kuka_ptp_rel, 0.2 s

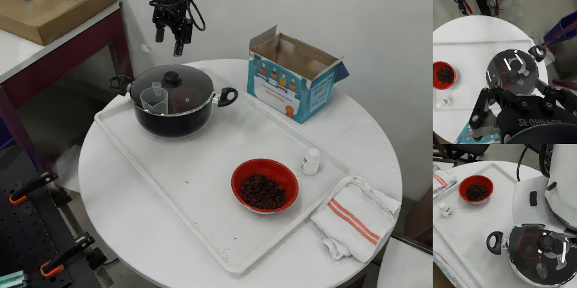R joints 8 35 9 -88 -3 107 18, 604 180 241, -28 0 -96, 1 100 0, 84. Camera 197 -524 711, 44 54 -72, 78 -62 2

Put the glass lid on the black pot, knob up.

PTP_REL {A1 -0.15, A2 -0.06, A3 0.18, A4 -0.12, A5 -0.09, A6 0.04, A7 0.06}
GRIP(83.9)
